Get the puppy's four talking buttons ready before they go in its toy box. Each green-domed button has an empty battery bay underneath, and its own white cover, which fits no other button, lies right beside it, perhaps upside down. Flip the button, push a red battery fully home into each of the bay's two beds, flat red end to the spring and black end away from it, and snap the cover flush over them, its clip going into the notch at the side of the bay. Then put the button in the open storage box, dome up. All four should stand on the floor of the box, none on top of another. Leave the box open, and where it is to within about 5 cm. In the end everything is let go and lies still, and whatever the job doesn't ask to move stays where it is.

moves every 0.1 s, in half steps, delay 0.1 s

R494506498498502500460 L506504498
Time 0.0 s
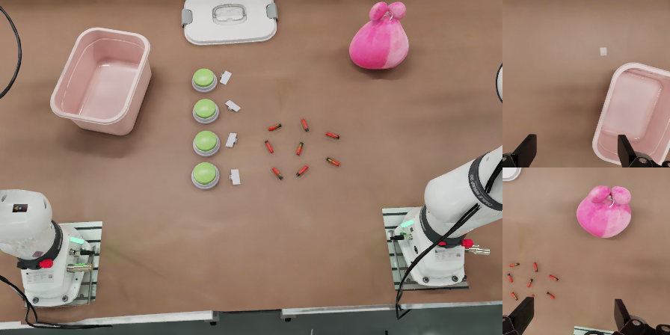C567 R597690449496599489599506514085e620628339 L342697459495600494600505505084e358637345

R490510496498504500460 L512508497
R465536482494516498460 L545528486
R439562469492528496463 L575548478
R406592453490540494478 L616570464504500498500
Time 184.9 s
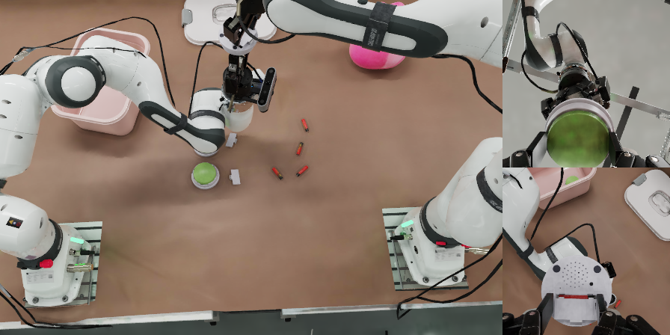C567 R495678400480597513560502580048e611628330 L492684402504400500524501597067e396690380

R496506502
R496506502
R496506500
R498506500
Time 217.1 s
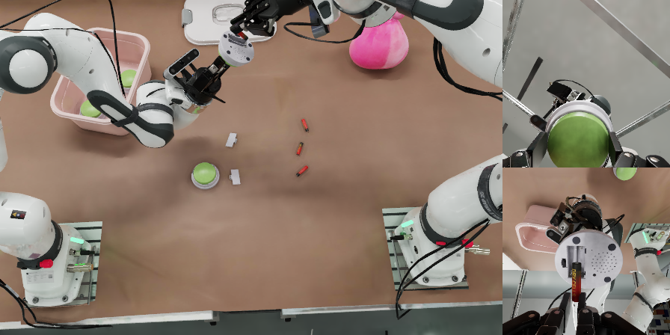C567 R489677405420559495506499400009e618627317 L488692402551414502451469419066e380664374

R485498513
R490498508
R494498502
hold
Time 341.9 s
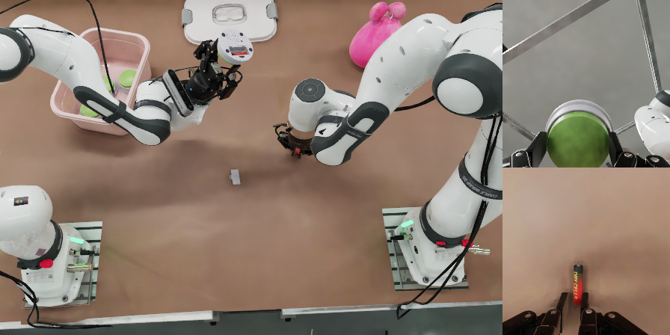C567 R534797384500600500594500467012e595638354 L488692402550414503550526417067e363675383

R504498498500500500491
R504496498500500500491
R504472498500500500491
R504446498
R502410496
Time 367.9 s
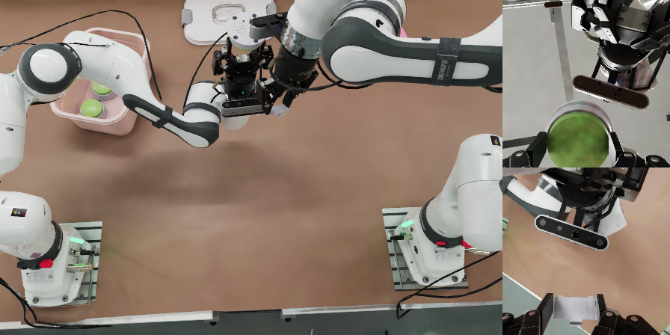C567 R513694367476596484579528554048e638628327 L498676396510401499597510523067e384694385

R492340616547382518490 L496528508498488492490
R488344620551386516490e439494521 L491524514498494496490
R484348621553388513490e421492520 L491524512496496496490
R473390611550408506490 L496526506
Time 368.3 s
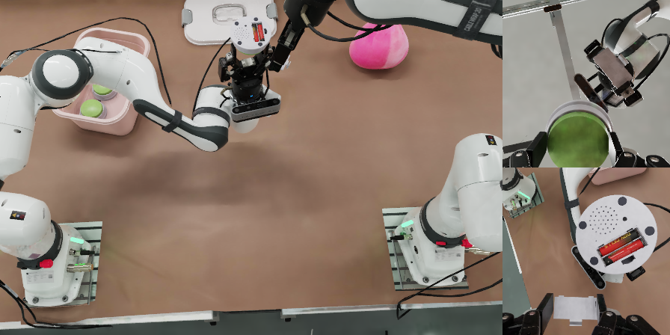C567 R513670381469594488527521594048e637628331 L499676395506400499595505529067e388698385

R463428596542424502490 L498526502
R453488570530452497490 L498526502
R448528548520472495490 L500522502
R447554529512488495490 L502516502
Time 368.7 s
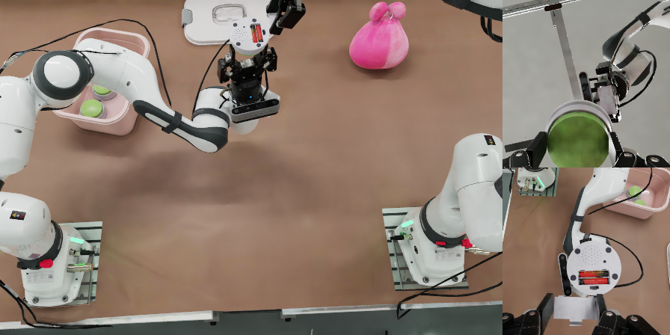C567 R509661393468594494489503599048e629627333 L498678396505400500595505530067e388699385

R447562519508496496490 L502506500
R461550514 L504498498
R475536511 L502492498
R490516510 L502492498
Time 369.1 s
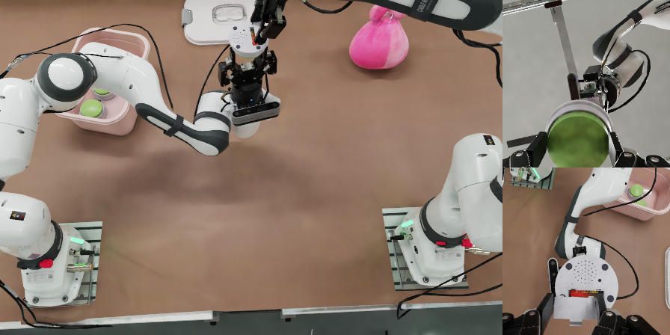C567 R502670395471596496485499599048e622627334 L499680396504400501595504530067e389702385

R496500508 L500494498
R500494508
R500494508
R500494508
R500494508
R500494506
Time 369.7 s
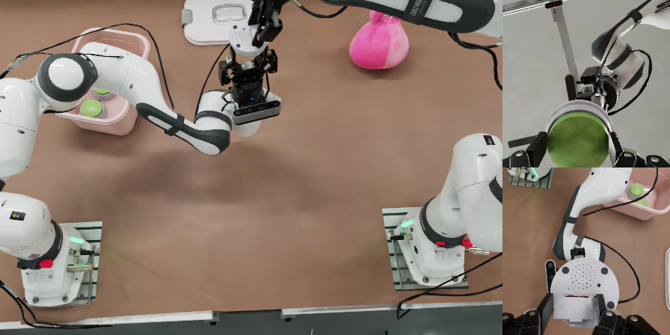C567 R501672395471596497485499599048e621627334 L499680396504400501595504530067e389702385

R502496504
R502496502
hold
hold
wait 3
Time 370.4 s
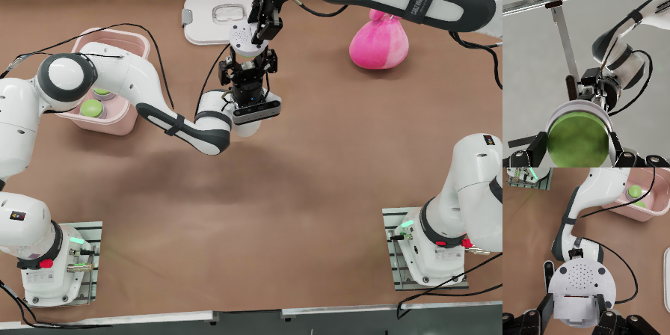C567 R501671396470595497486498599048e622627334 L499680396504400501595504530067e389702385

hold
hold
hold
hold
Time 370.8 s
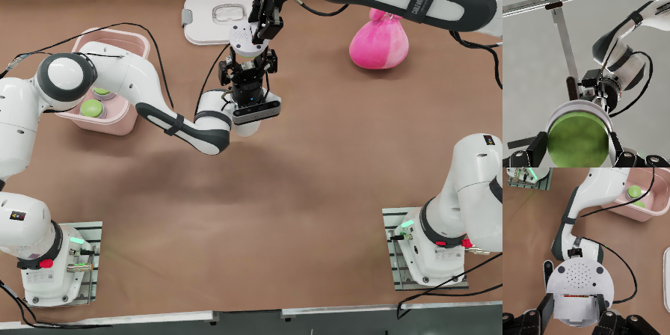C567 R501671396470595497486498599048e622627334 L499679396504400501595504530067e389701385

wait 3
L500500504
R500502498 L500500504
R500504500
R500506500502500502490
R500508502
R500510502
R500512502504500504490
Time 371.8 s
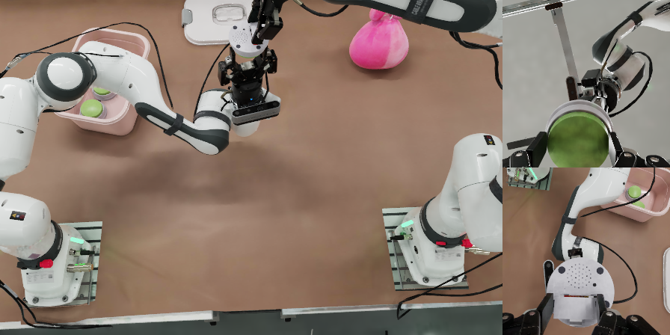C567 R501671396470595497485498599048e622627333 L498680396504400500595504530067e389701385

R500512502
R502510500
R504508500
R504504500
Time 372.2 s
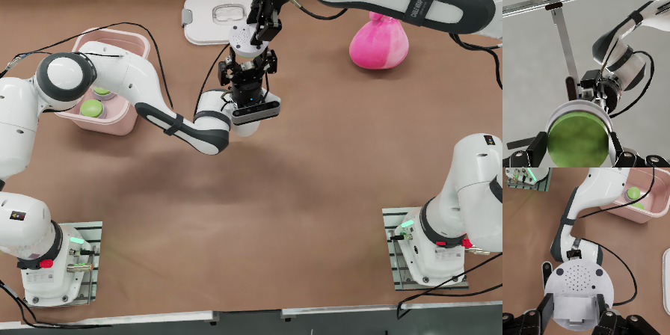C567 R500672396468595498486498599048e622627333 L499680396504400500595504530067e389701385

R504504500
R504504500
R504504500
R506504502
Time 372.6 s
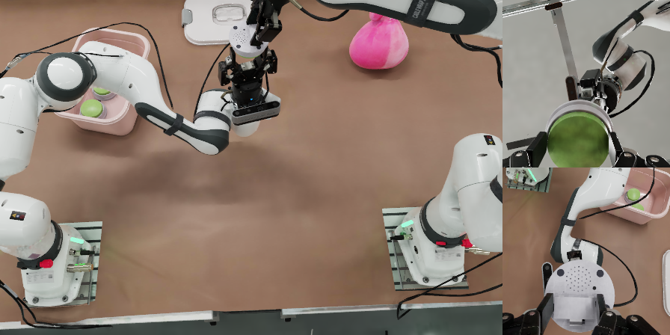C567 R500672395468595498485498599048e623627333 L499680396505400500595504530067e389701385

R506502504
R504500504
hold
hold
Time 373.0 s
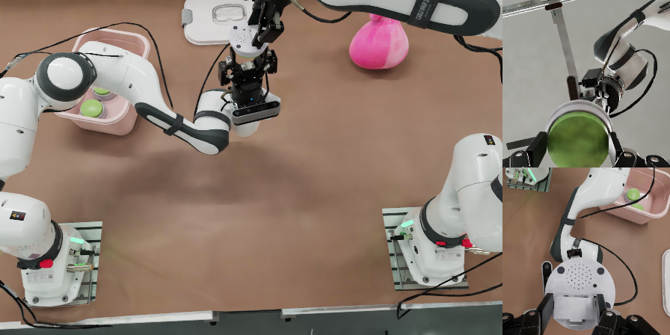C567 R501672396467595498485497599048e624627333 L499680396505400500595504530067e389701385

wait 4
R498500502
R498502504
R498502504
R496504504
R496504506
R496506506
R496506506
R496508506
R496510506
R496510506
R496512506
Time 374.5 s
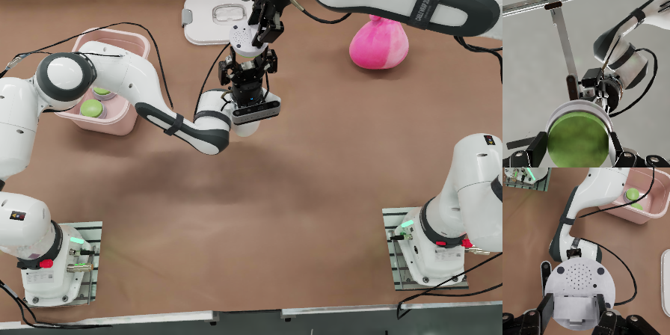C567 R501673396468595499485496599048e624627333 L499679396504400501595504530066e389701385

R496510506
R498510506
R498510506
R498508506
R498508506
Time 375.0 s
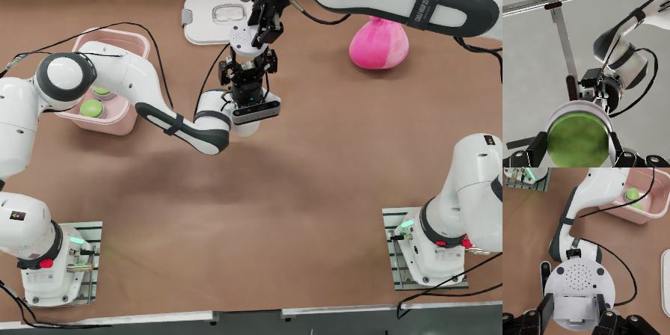C567 R501673396467595499485496599048e624627333 L499679396505400501595505530066e389701385

R498506506
R498504506
R498502504
R498502504
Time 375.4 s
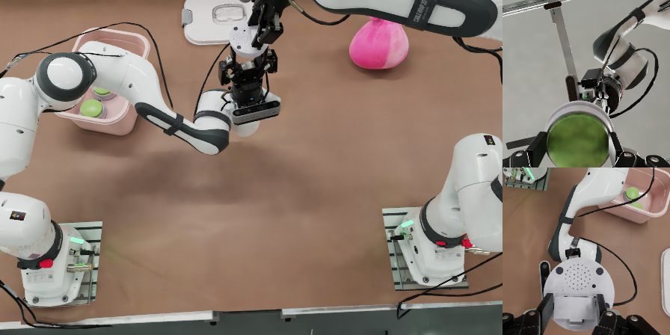C567 R501674396468595499486496599048e624627333 L499680396505400501595505530066e389701385

hold
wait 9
R496498500
R496496500
R498494498
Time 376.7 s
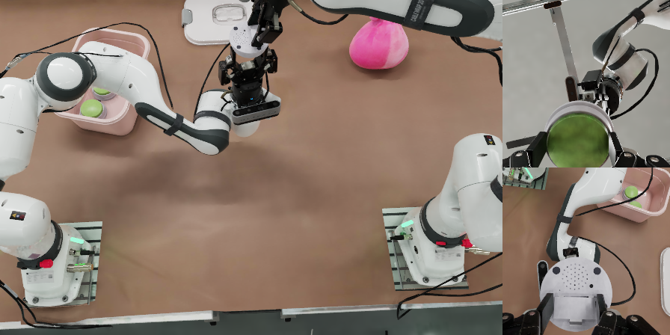C567 R501675397468595499486496599048e623627333 L499680396505400501595505530066e389701385

R498494500
R498494500
R498494500
R498494500
R500494500
R500494500
R500496500
R500496500
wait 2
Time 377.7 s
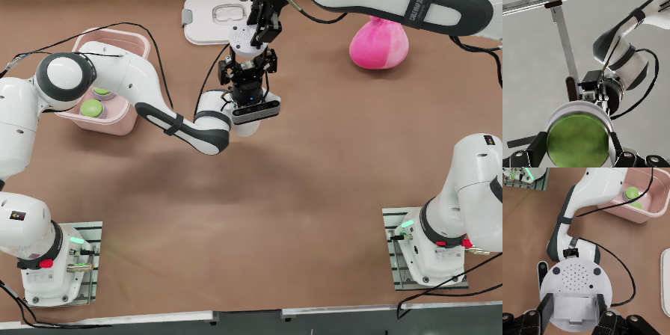C567 R500674397468595499485496599048e623627334 L498679396504400501595504530066e389701385

hold
hold
hold
hold
R500500500500500500517
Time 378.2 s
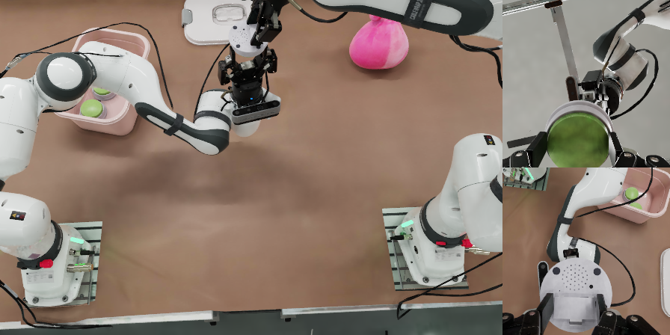C567 R500674397468595499485496599048e623627334 L498679396504400501595504530066e389701385

R500500500500500500517
R502500500500500500517
R502500500500500500512
R502492496
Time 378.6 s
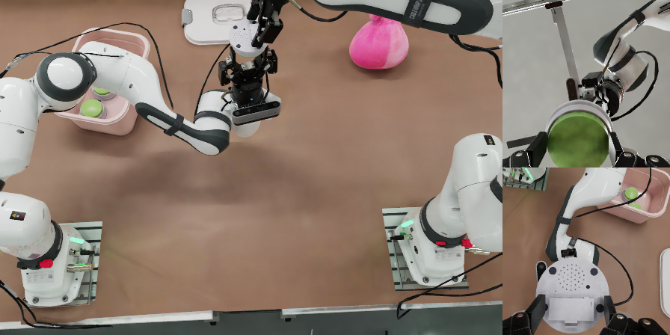C567 R500674398468595499486496599064e623627334 L499679396504400501595504530066e389701385

R502482494 L500502504
R502468492 L498502504
R504458492 L498500504
R507468484500500492500 L498498504
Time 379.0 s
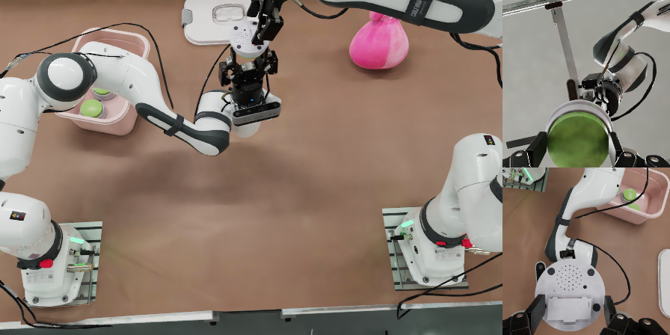C567 R500671398467595499486496599065e622627334 L499680395504400501595504530066e389701385

R507482476501500484500 L498498504
R510502458501502470500 L498498504
R512514449506504458500
R512516453508506456500
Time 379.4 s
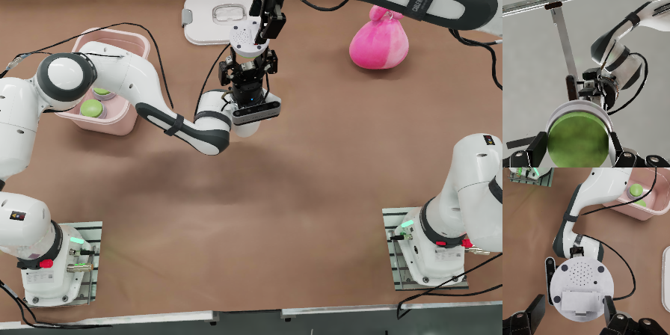C567 R502669394474597497483498599065e619627333 L499680396504400501595504530066e389701385

R510514460510506458500
R509512482509506472500
R510510498509506482500
R512510507508506490500
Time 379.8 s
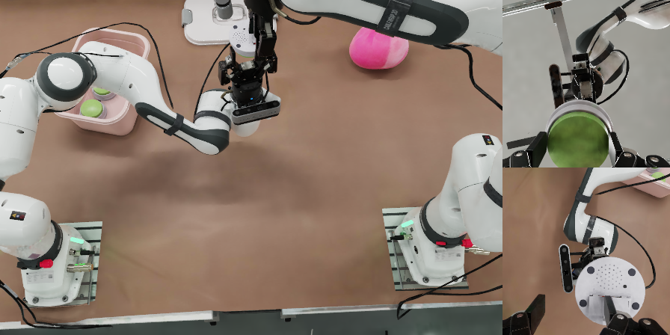C567 R502672387491600498482500598065e611628333 L499680396504400501595504530066e389701385

R516510507506506494500
R518510505506506496500
R518512505506506496500
R516518505506506496500
R516522503506506496500
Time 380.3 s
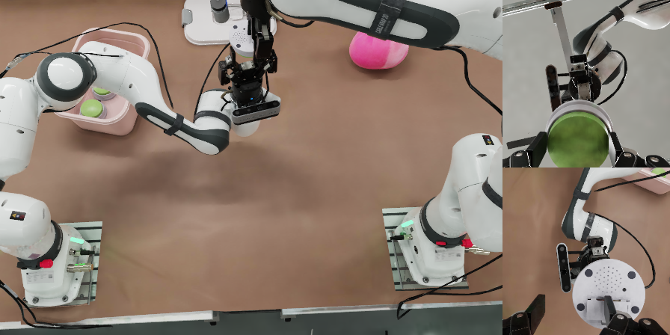C567 R502674388493600499482499598065e610628333 L499680396504400501595504530066e389701385

R514524503506506498500
R512524503506506498500
R512526503506506498500
R512526503506506498500
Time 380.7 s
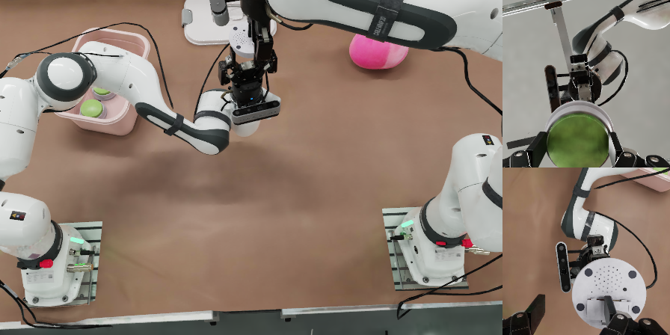C567 R502675388494600499483500598065e610628333 L499680396504400501595504530066e389701385

R512526503506506498500
R512524503506506500500
R512520503506506500500
R514520501506506500500
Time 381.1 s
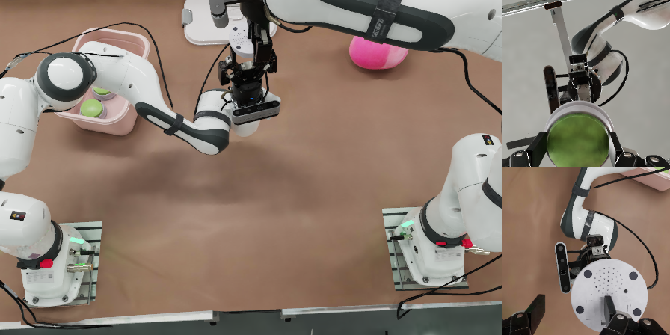C567 R502677388494600499483500599065e610628333 L499680396505400501595505530066e389701385

R514520501504504498500
R514522501504504498500
R514520501504504498500
R516518499504504498500
R516502497
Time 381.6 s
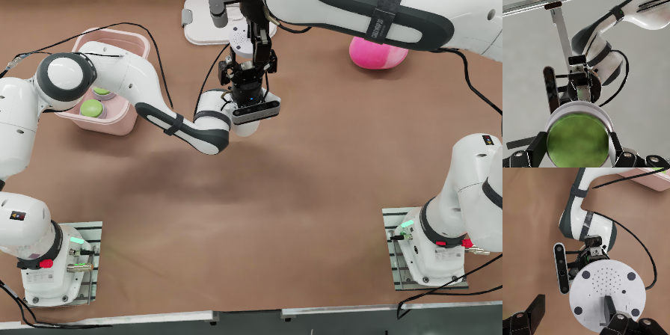C567 R501677389494600500484499599065e610628333 L499680396505400501595505530066e389701385

R518488497
R518476497
R520464497
R517464515
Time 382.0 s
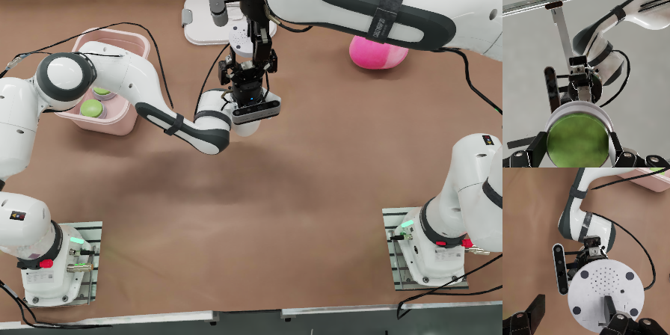C567 R501676389493600500484499599065e610628333 L499679396504400501595504530066e389701385

R515466531 L502506502
R510472549 L500508502
R505478560 L500506502
R502486548 L500506502
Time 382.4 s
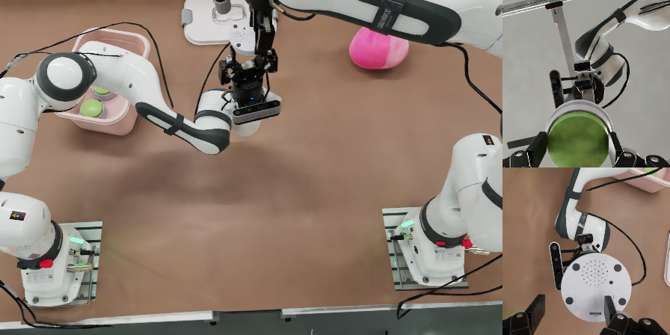C567 R503671392492600502485497599065e609628333 L499679396504400501595504530066e389701385

R497494528 L500506502
R496496508
R496496498
R500496496
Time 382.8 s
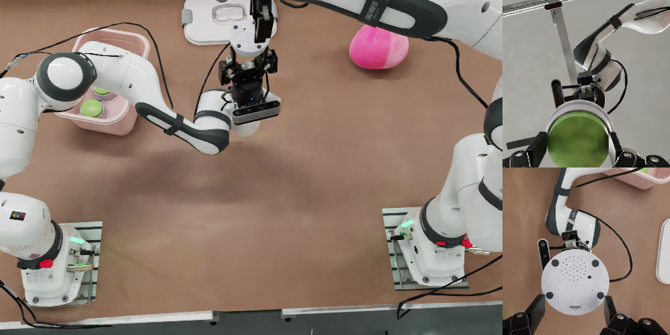C567 R502670398494600504486496599065e605629334 L499680396505400501595505530066e389701385

R502496496
R502496498
hold
hold
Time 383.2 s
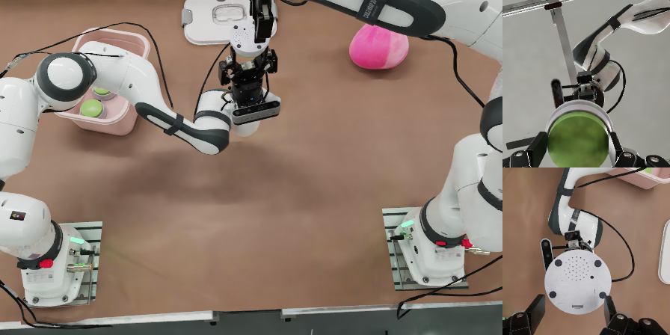C567 R503669397494600502485497599065e604629334 L499680396505400501595505530066e389701385

hold
hold
hold
hold
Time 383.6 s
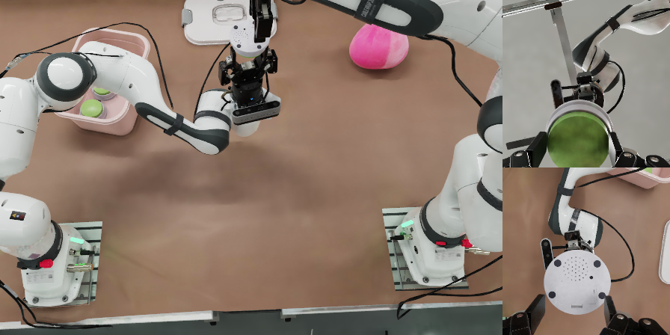C567 R502670397495600502485498599065e604630334 L499680396505400501595505530066e389701385

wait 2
R508490498
R516482499
R536462500500500500520
R554446503500500502520
R572464509500500502519 L498500504500498506490
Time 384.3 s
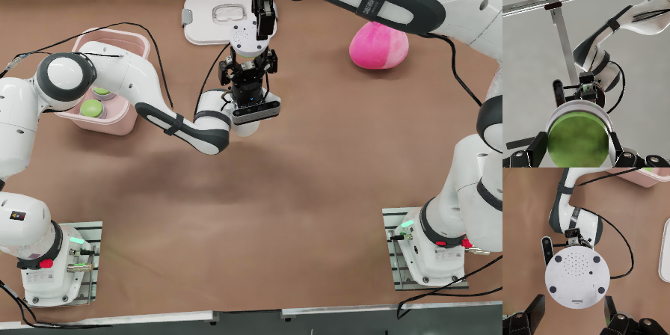C567 R504667397495600501485498599071e604630334 L499680396505400501595505530066e389701385

R585486516500500500507 L496502510500498510490
R613532527 L483512525500492532490
R636570537 L472522543501486554490
R654600541502498496500 L457530560506482576490
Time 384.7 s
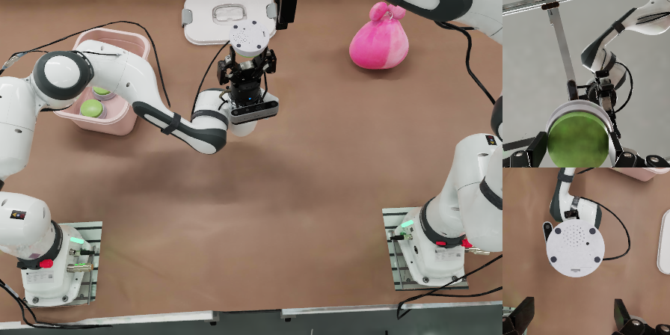C567 R515664401496600500487499599084e611628335 L498681397510400501595510531066e385698385

R662612540 L445536567512480593490
R664616536502494500500 L443536569519484599490
R661616530502494500500e648508471 L447538566523492603490
R657614528504494500500e636512469 L453536562525500601490
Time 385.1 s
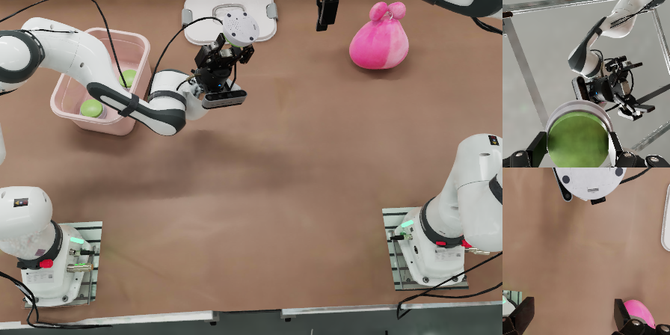C567 R538677411499600499488501599084e626627334 L491686410548412499580543541066e364680384

R653612529504494500500 L461534562527506597490
R631600524506494500500 L463530558532514592490
R611588519506494502500 L461530554536520588490
R572562507508494502500 L453534554540522582490
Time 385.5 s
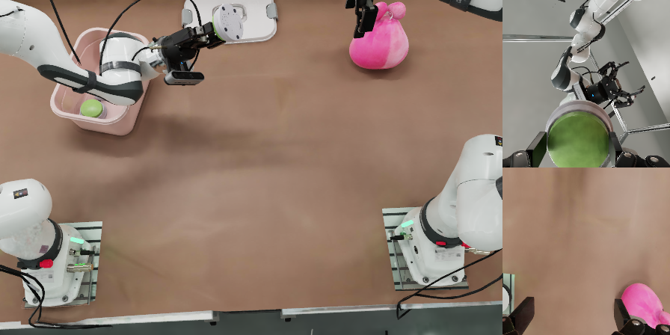C567 R560692418501600497488503599084e639628331 L483694420583445488554570548066e355656370

R542542498508492502500 L445534559542522578490
R516524491510492502500 L433538559545522572490
R504514490510492500500 L425542556547522570490
R500512492510494500500 L414550548553522567490
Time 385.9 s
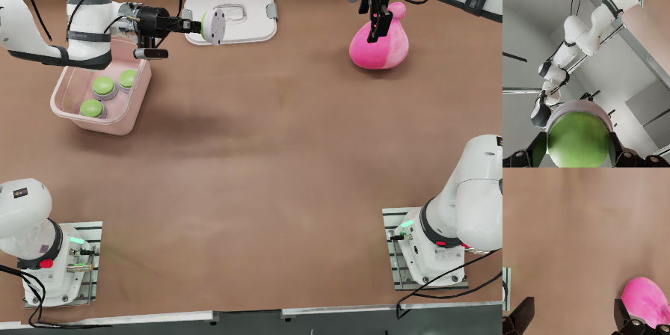C567 R568697420500600496488504599084e644629330 L472701426594486470530575560066e356646359

R500510492510494500500 L406554542557522567490
R500510492510494500500 L394558531563524565490
R500510492510494500500 L385560524567524565490
R501510488508494500500 L371564516573526566490
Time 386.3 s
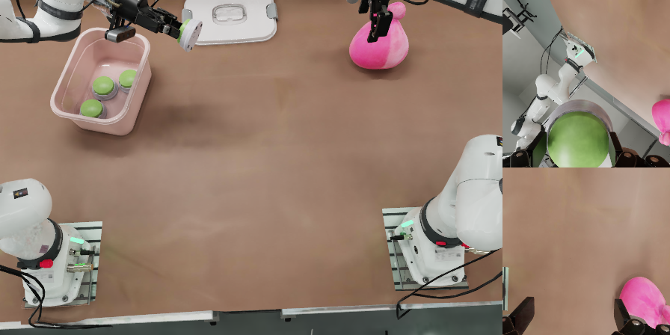C567 R568697420500600498487502599084e645629329 L455712430587528460515562577066e357642354

R501508486 L361566509577528564490
R501506488 L354570501579532566490
R500502494 L346574493579534566490
L342576486577538570490
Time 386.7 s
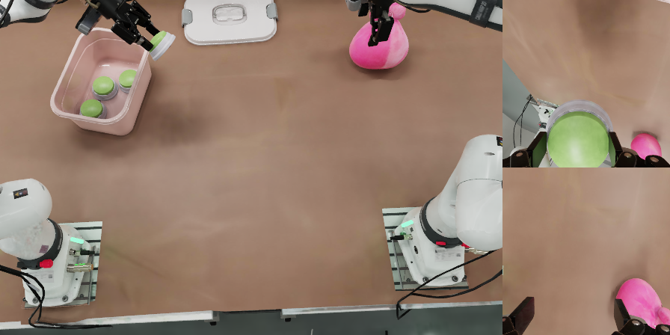C567 R568698419500600501484499599084e648630328 L434723432566567467513534593066e360636344

L339576482573542572490
R496500504 L341572484565548573490
R498500504 L344566488556552575490
R498500506 L372564494543546564490
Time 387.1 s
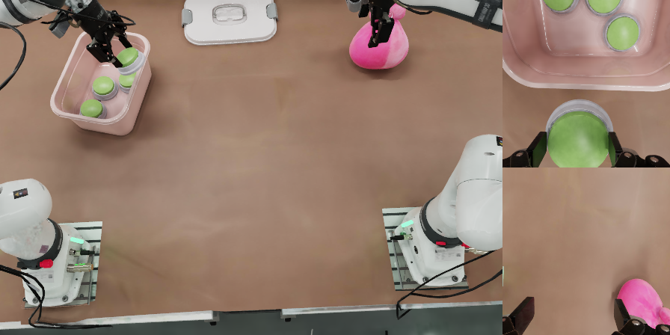C567 R568698418499600501484499599084e649631328 L409737429530594485526507596066e365631330

R500500506 L400564501533540554490
R500500506 L444582503522528535490
R500500506 L474602509515518521490
R500500506 L495620512510510508490
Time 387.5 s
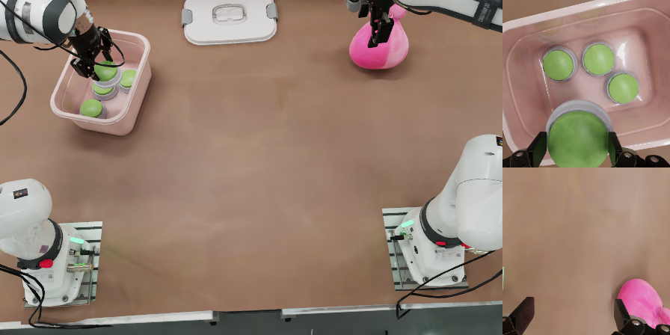C567 R568698418499600501485499599084e649631328 L392749427502600497542502591066e368630324

R500500506 L507636518506504502490
R500500506 L517640523
R500500506 L521638527
R500498506 L523606531
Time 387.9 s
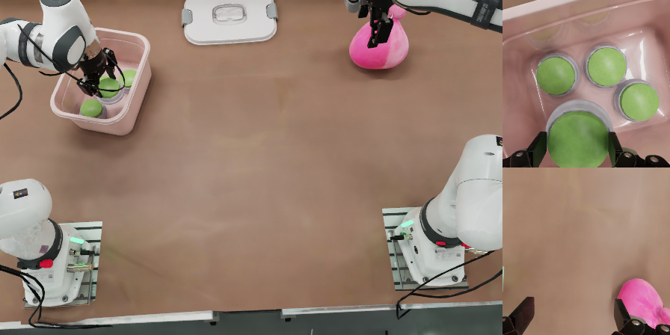C567 R568699418500600501485499599084e649630328 L390767425498600500545501589066e365631332

R500498504 L521572531e482534581
L520536533e496522550
L520510533
L524494533
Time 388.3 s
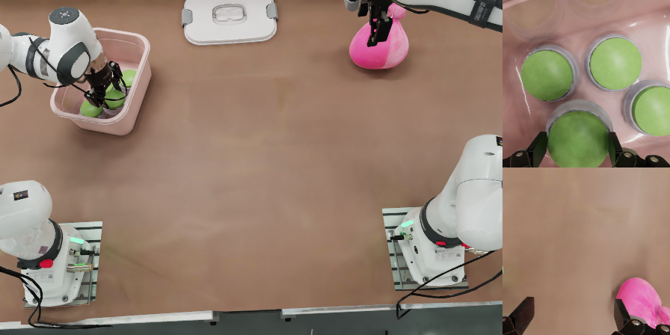C567 R568698419500600501485499599084e648630329 L390780425500600498544502590066e361635343

L524490533
L520492533
L517492531
L515496527
